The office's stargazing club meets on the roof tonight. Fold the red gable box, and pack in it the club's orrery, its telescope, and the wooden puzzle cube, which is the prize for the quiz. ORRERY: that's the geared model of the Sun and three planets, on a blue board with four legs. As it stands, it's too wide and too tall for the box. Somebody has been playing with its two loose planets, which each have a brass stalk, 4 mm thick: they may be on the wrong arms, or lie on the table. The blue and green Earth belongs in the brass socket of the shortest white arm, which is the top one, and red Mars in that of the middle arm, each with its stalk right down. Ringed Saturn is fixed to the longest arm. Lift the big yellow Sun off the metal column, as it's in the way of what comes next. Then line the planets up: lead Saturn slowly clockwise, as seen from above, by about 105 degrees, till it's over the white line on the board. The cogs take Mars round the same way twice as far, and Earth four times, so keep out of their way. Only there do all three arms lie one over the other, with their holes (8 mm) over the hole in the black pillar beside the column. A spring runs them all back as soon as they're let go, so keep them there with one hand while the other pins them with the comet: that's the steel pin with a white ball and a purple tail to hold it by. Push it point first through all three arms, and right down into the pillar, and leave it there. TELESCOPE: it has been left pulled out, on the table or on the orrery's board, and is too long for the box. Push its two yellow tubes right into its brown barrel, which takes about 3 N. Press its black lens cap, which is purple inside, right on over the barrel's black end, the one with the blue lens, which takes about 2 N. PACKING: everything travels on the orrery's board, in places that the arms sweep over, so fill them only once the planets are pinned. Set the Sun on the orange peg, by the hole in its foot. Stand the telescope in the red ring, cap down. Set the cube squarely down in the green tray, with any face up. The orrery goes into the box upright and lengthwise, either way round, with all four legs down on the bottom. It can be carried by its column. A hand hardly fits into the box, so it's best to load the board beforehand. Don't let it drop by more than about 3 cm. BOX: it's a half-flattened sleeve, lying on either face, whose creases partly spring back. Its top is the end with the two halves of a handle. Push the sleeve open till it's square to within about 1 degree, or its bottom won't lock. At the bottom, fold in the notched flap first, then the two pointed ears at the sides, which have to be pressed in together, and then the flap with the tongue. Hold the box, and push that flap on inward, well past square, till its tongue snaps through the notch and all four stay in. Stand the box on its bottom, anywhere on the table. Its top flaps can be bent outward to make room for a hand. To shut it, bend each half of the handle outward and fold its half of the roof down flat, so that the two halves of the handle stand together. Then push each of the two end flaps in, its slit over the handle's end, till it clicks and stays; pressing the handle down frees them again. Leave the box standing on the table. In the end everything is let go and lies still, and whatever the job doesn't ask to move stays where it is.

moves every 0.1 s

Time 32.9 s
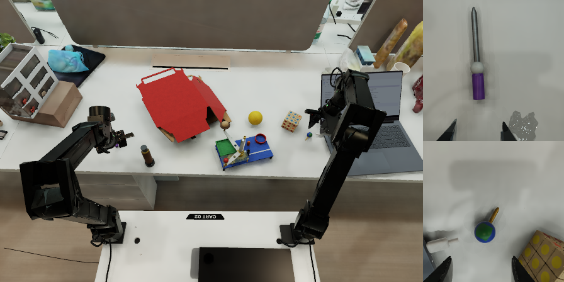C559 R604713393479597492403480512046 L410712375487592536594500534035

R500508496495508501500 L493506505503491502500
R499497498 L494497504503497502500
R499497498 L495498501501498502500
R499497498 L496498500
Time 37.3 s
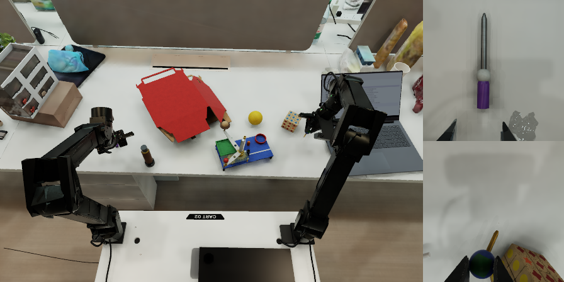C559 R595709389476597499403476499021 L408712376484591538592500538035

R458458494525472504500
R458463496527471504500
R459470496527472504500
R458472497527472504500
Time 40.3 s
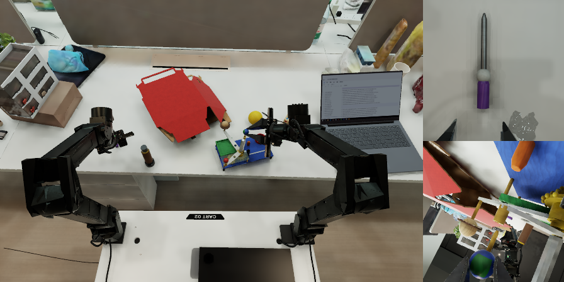C559 R532693377420551532490542410021 L408712376484591538592500538035

R501504503
R500507502
R500508501
R500509500
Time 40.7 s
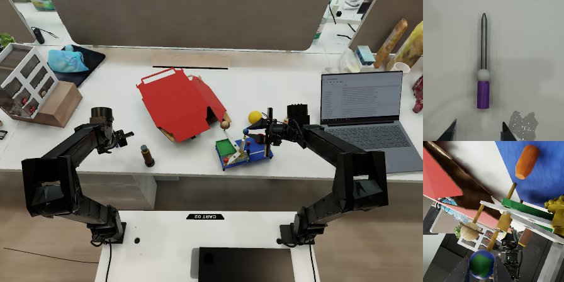C559 R532694378420550532490543410021 L408712376484591538592500538035

R500510499
R501511499
R502511498
R502508498
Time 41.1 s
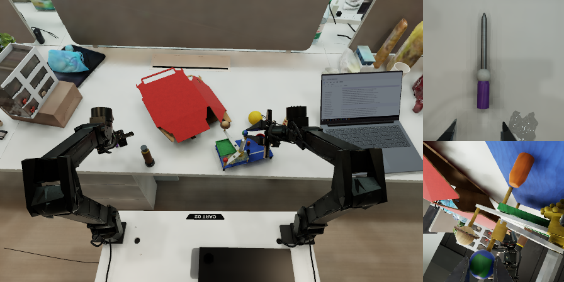C559 R532696378419549532491542410021 L408712376484591538592500538035

R502505500
R502505500
R502505500
R502505500
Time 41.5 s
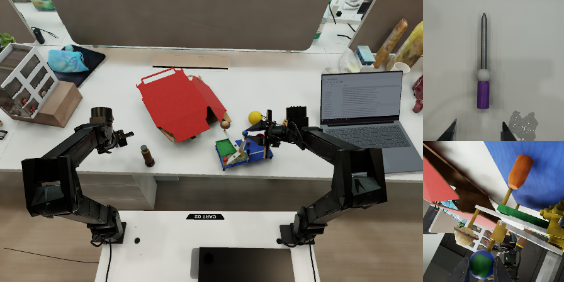C559 R532697378419550532491542410021 L408712376484591538592500538035

R501503500
R501502500
hold
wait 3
R500496499
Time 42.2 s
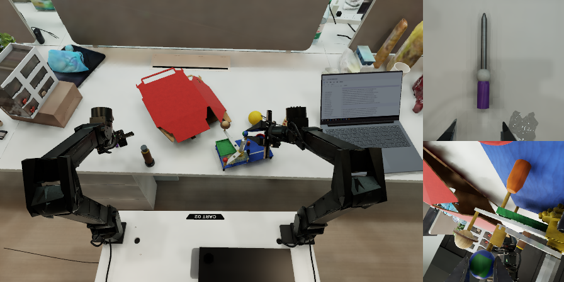C559 R532697378420551532490542410021 L408712376484591538592500538035

R500493499
R500489499
R500487500
R500491500
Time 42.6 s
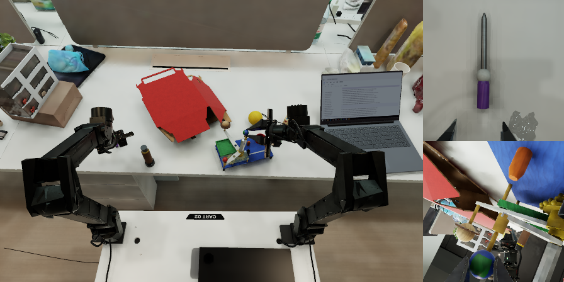C559 R532695378420551532490541409021 L408712376484591538592500538035

R500495500
R500497500
R499497501
R499497501
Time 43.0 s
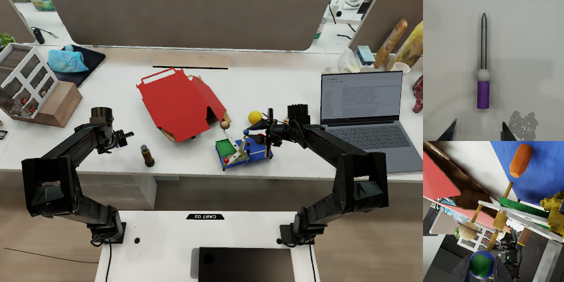C559 R533694378420551532490541410021 L408712376484591538592500538035

hold
hold
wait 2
R500503500
R500505500
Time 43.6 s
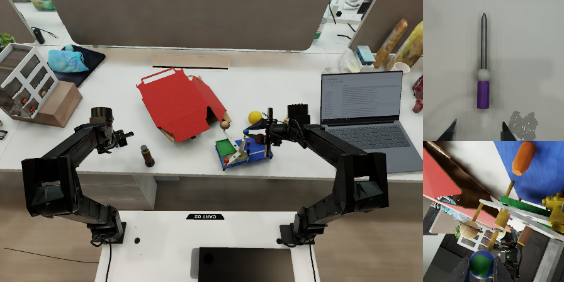C559 R532694378420551532490542410021 L408712376484591538592500538035

R500508500
R500510500
R500507500
R500508500
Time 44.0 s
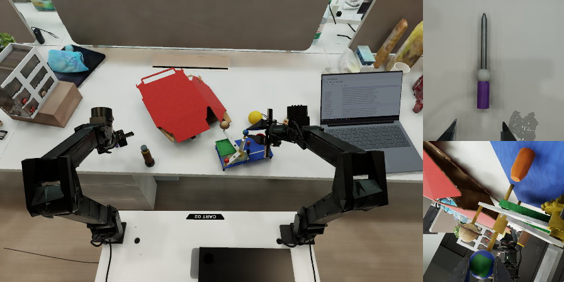C559 R532695378419550532490543410021 L408712376484591538592500538035

R501511500
R500500500500500500500
R500500500500500500500
hold
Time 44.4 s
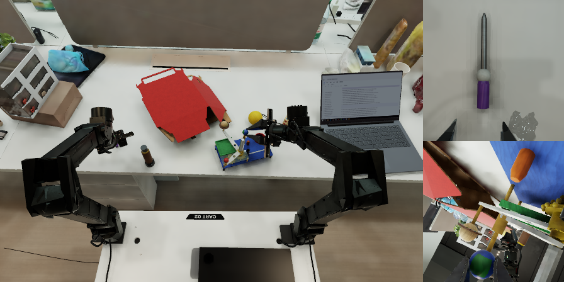C559 R532695378419549532490543410021 L408712376484591538592500538035

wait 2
R501502499
R502504499
R502505499
R501506499
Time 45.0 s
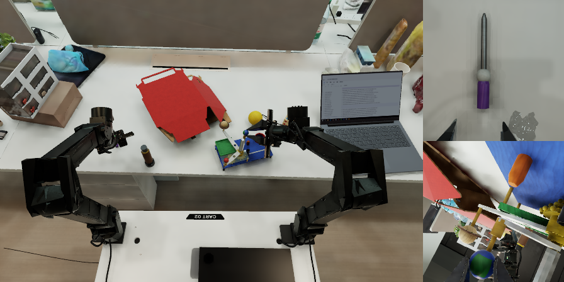C559 R533696378419549533490543410021 L408712376484591538592500538035

R500506499
R500506499
R500504499
R500502499
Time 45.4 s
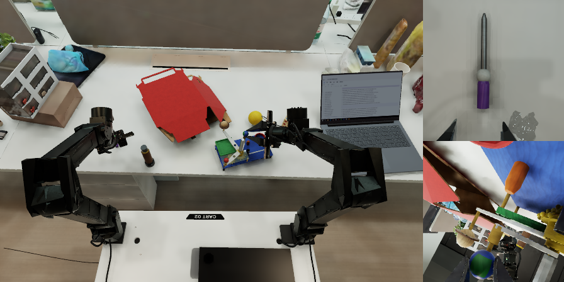C559 R533697378419549533490543410021 L408712376484591538592500538035

R501502499
R500502499
R500502499
R501502499
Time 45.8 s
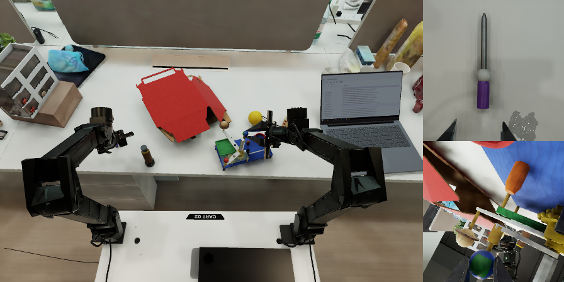C559 R533697378419548532491544411021 L408712376484591538592500538035

R501502499
R500502499
R500502499
hold
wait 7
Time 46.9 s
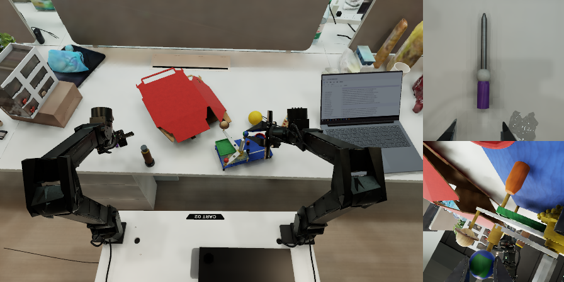C559 R533697378418548532491544411021 L408712376484591538592500538035

R500501500499500500514 L499505503
R500501500499500500513 L498510506
R502497499500500500508 L497517510
R503490501 L496521513
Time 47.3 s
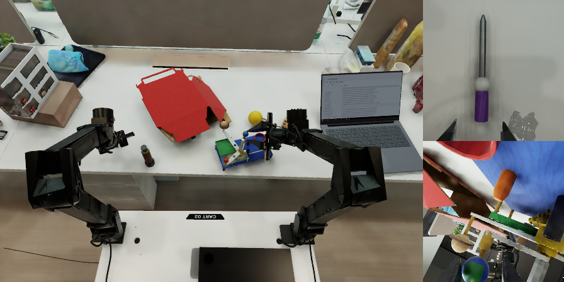C559 R533699377420551531491541409033 L408717378484591537592501539035

R507479499504497499500 L496518511
R509469498505494498500 L497512508
R494461500510484491500 L499506505502501500472
R477459501513475484500 L500503502501501500472
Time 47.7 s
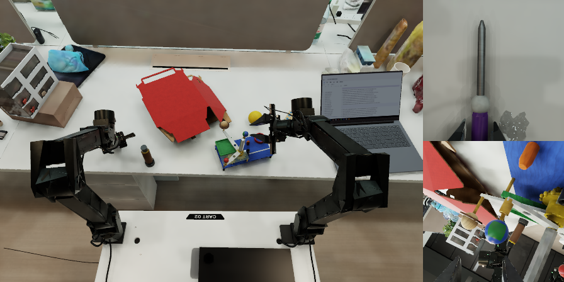C559 R533688378421556526505548412033 L407721381483591538592500539016

R471469502514472481467 L501501501500501500486
R475482502513474481467
R475492503513473480481
R474495505514472479500
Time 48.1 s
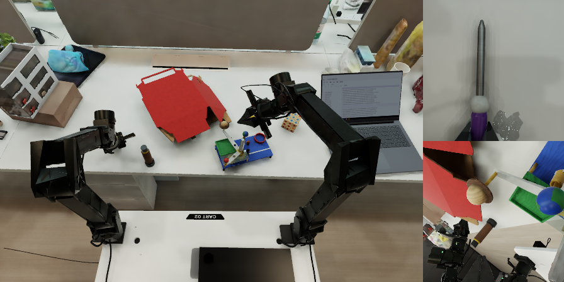C559 R522681380431572509547554431000 L407721381483591538592501539012

R474500505514472480500
R476503505514474481500
R476511506514473480500
R474517508515472480500
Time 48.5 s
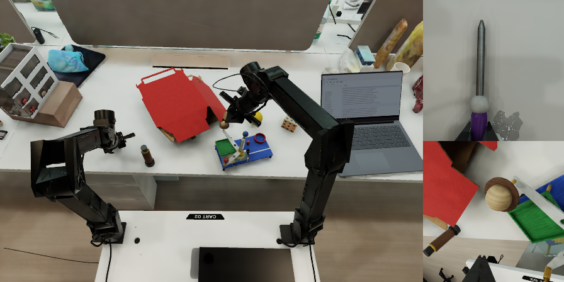C559 R512685382451587501581546463000 L407721381483591538592501539012

R477524508513475482500
R480526508512478484500
R490515506508487491500
R496502504504494498500
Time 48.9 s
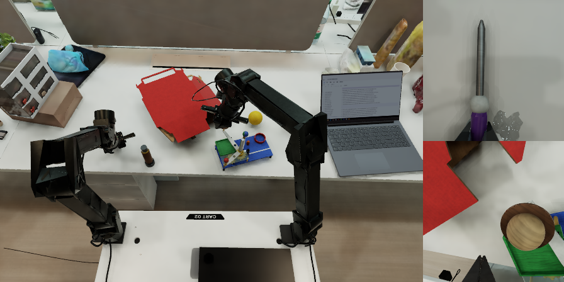C559 R505694383468595501594532488000 L407721381483591538592501539012

R499494504503499501500
R499495504
R499495504
R498495503
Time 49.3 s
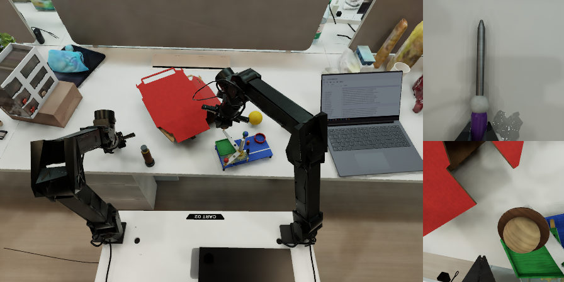C559 R506694384468595502594532488000 L407721381483591538592501538012

R498495502
R498496502
R498497501
R499498501
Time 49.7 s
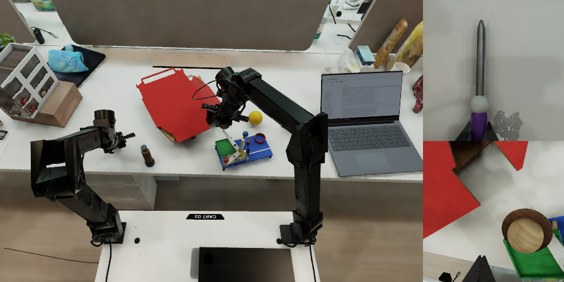C559 R505693384467594503594533489000 L407721381483591538592501538012

hold
hold
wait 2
R500505500
R499511501
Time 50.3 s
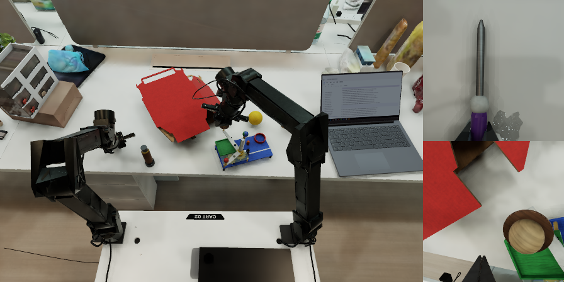C559 R505693384467594503594534489000 L407721381483591538592501538012

R500518502
R501521503
R506515507 L500491499
R511508510 L500481499
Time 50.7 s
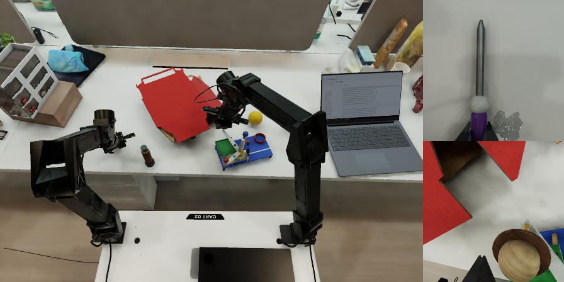C559 R506698386466594504593534489000 L407720380484591537592500538012

R513505510 L506467495500507504490
R513504510 L513458492500513508490
R515505509 L521454484497521513490
R516505508 L525454479496526516490
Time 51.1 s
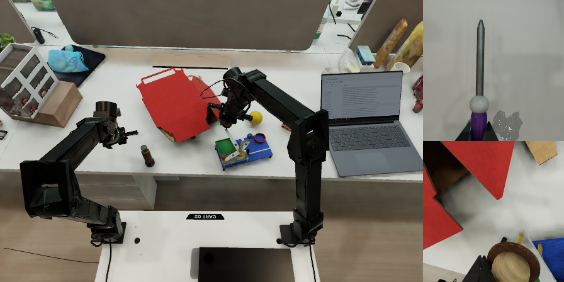C559 R510698390465594504593535489000 L414705377484591539598510518012

R518506507 L527456478495528518490
R518506506 L528459479496528519490
R518506505 L528463481496528520490
R518506504 L528465482497528520490
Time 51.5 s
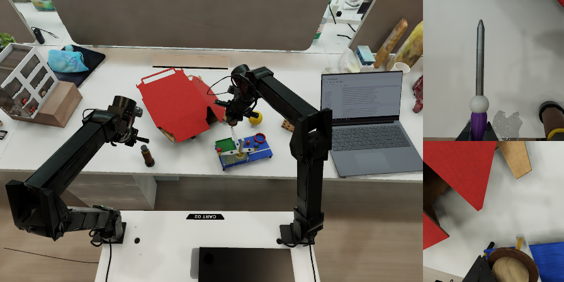C559 R516698393464593504593536489000 L428690369480589541593531478011

R519506503 L529468484498527520490
R520506502498499497500 L530469486498527519490
R520506501498499497500 L529473488498526519490
R520506500 L528476489499525519490
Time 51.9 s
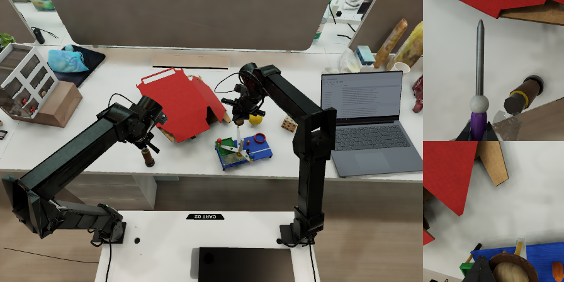C559 R522698395465594503593535490000 L442680364477586545569547445011

R520506499 L530478490500525519490
R520505498 L533478492500526520490
R519504497 L534480493500526520490
R519504496 L534481493501527520490
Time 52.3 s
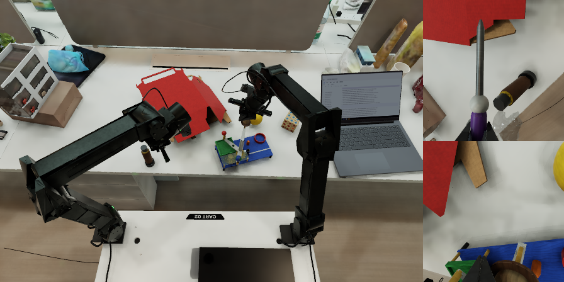C559 R528698395465594503593535490000 L457673360475582551532557424011

R520504495 L535481494502527521490
R520504495 L536481495502527521490
R520504494 L536483496503526521490
R519504493 L536483496503526521490
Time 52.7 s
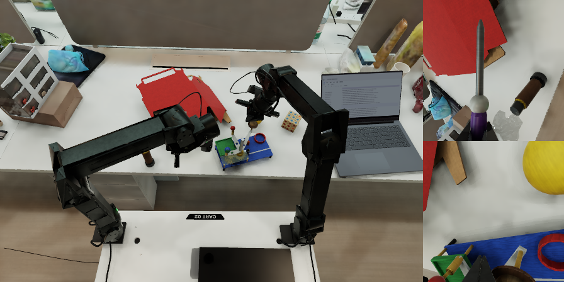C559 R535698393465594503593535489000 L473668357476576560488559420011

R518504492 L536485497504526521490
R518504492 L535487498504525520490
R518504491 L537488499505525521490
R518504491 L540489499505526522490
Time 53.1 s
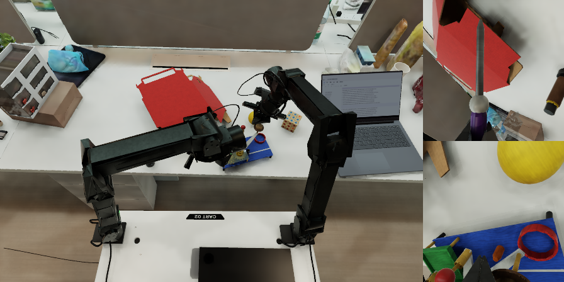C559 R541698391465594503593535489000 L490666356480570569448552432011

R517504490 L543492500506526523490
R516504488 L544494502507526523490
R515504487 L546498503508526523490
R514504487 L548499505509526522490
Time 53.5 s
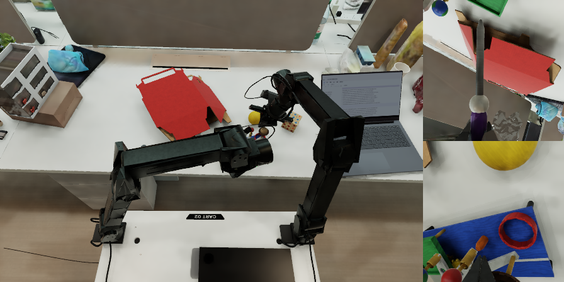C559 R546698387465594503593535490000 L508667355486562577416534458011

R512504487 L550503506509525522490
R511504487 L552506508510525522490
R509504488 L550509510510523521490
R508504488 L547509513511521519490
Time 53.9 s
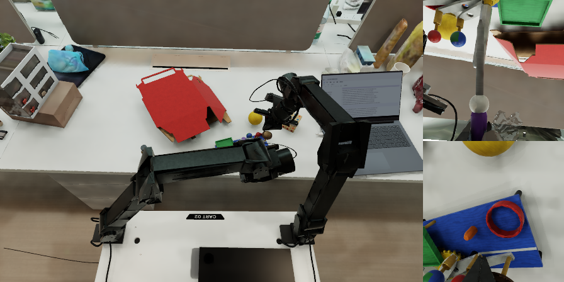C559 R550698384465594504593535490000 L527674358496553584401510489011

R507504489 L532505517509514513490
R507504490 L520502521507508507490
R505504493 L508502524505503503490
R502503495 L502504527504500501490
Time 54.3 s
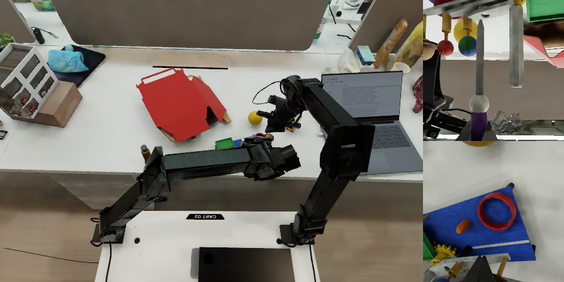C559 R552699382466594504593535489000 L534679365501549587400500501011

R501503496 L500505519503500500490
R501503496 L501506511
R501504496 L502501504
R501504497 L501494502502500497490
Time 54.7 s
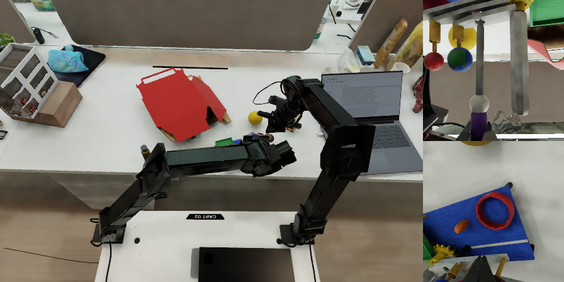C559 R552699381466594503593534489000 L534683369500549587400498501011

R501503497 L499493502
R501502498 L499493502
R501502498 L499493502
L499493502
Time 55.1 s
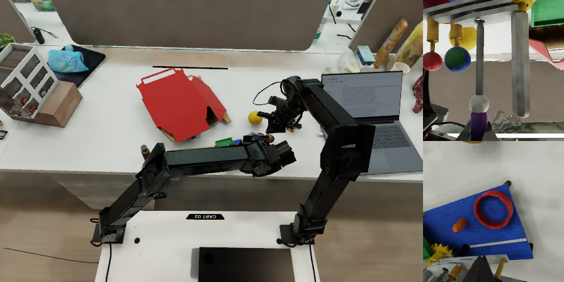C559 R552699381466594503593534489000 L534683369501548588400499501012

L499493502
L499494501
L499495501
L499498501
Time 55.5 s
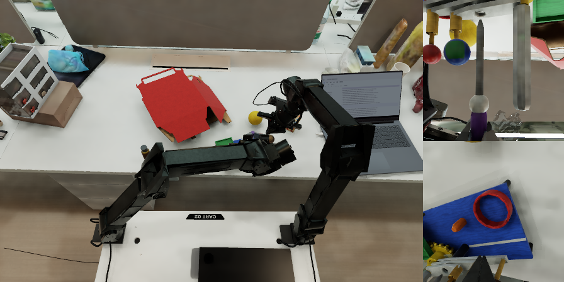C559 R552699381466594502594534489000 L534681369501548588400500501012

hold
hold
hold
hold
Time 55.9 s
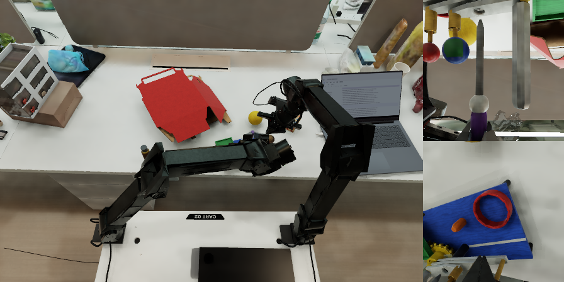C559 R552699381466594502594534489000 L534681370501547588400500501012

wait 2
L501502499499500500490
L501504498
L501507498
L502510498498500501490
L502510498
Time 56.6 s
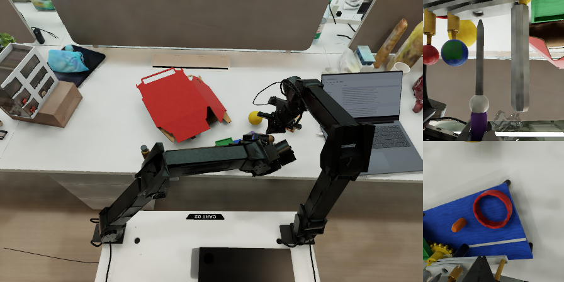C559 R552699381466594502594534489000 L534682370500548588400500501012

L502512498
L502514498
L502513498
L502513498
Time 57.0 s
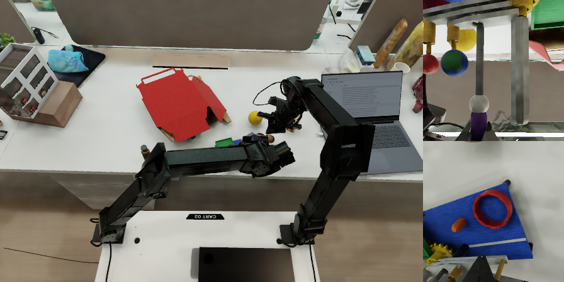C559 R552699381466594502594534489000 L534684369500548588400500500012

L502514498
L502513498
L502514498
L502515498
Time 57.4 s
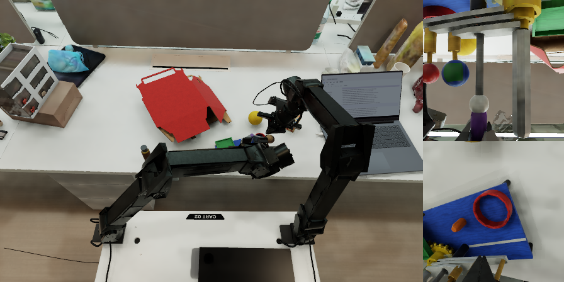C559 R552699381466594502594534489000 L534686369500548588400500500012

L502514498
L501514499
L501514499
L501513499
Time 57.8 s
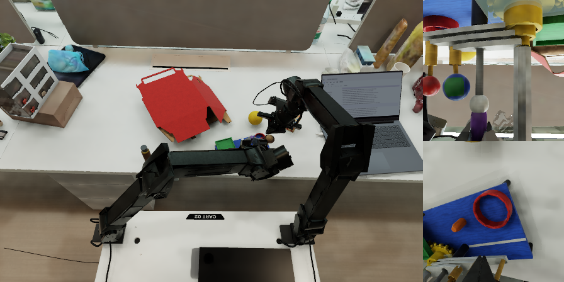C559 R552699381466594502594534489000 L534689369501548588400501500012

L501514499
L501515499
L501512499
L501509499
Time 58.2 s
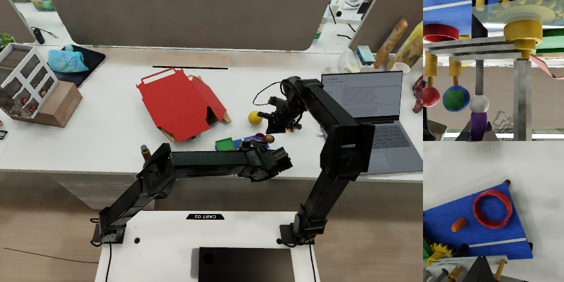C559 R552699381466594502594534489000 L535691369501548588400500500012

L501507499
L501507499
L501507499
L501507499
L501505499
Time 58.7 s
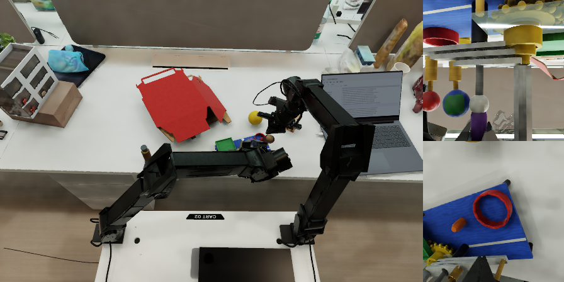C559 R552699381466594502594534489000 L535692369500548588400500500012

L500504499
L500503499
L500503499
L500503499
L500503499
L500503499
L500503499
L500502499
L500502499
L500502499
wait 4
R498500503 L500501500499500500514
R498500507 L500501500499500500509
R497486507 L500494494500500500505
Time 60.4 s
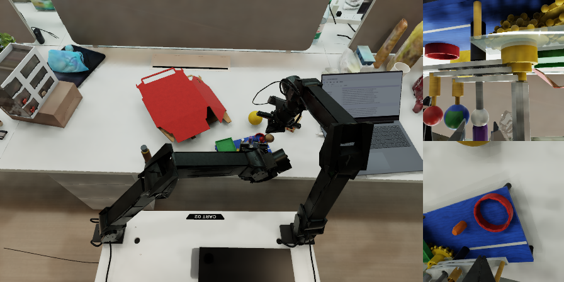C559 R552699382466594502594534489000 L534695368501552585400498502021

R498473505 L500478492504499498500
R498477509497511499540 L491464489504495493500
R498489514494522497540 L481452491504490488500
R499503519491532496540 L465442500504483480500
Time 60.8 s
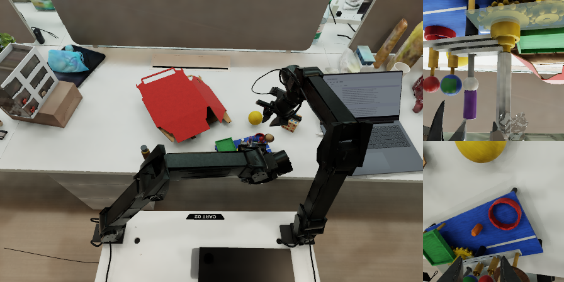C559 R551692387468595504591532473037 L530686363499553585400506496020

R500508523490537496540 L454441506504478475500
R500510526490539495540 L450446509504476473511
R500509527491539495525 L448453511504476473511
R499509527490540495509 L447459509503475471506
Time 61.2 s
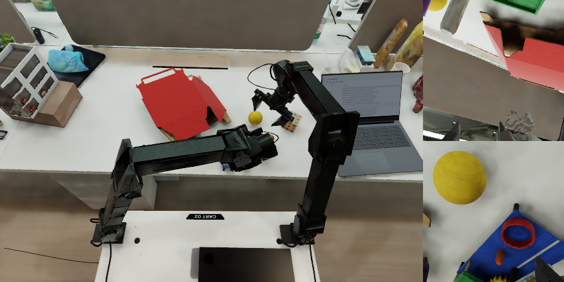C559 R550696397476597505570521431083 L512669365492553584412536469030

R500510527489542495500 L445461509503474469500
R500510525489542495500 L445468508502474468500
R501509522490540495500 L445473508502474469500
R502508520491536495500 L446479508502474469500
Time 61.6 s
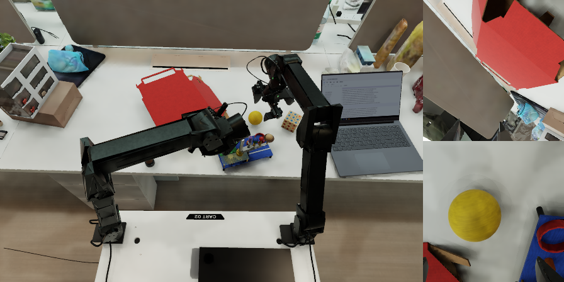C559 R549701407482598502529507405084 L491659368485558580445563445030

R502508517491533495500 L446482508502474468500
R502504508494521496500 L447486508502474468500
R503501501497510497500 L448488508502474468500
R503498499499503498500 L449491509503475469500
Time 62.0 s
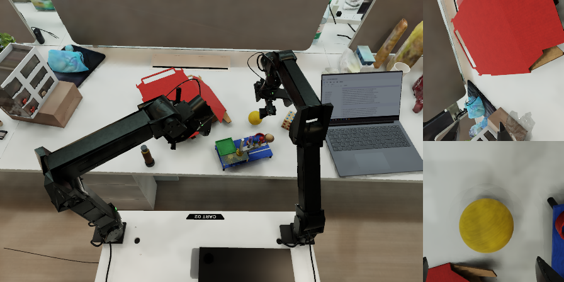C559 R549702410485599499507500400084 L469656370481565574492574433030

R502499500 L450492510503475469500
R503500500 L451494510503475468500
R503499500 L451496510503475468500
R502499500 L453499510503476470500
